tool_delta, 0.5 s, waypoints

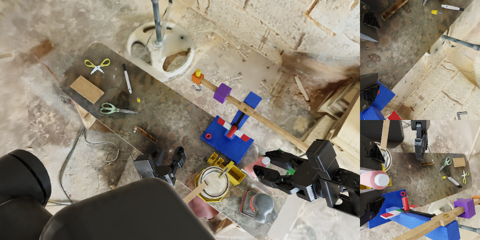R 232 669 126, -55 72 43, 70 11 71, 29. L -35 846 209, 19 56 80, 92 -38 5, 53. Camera 995, 0 93 36, 100 0 0

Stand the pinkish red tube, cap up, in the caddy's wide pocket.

R443506583495502490471 L497463541545483473501
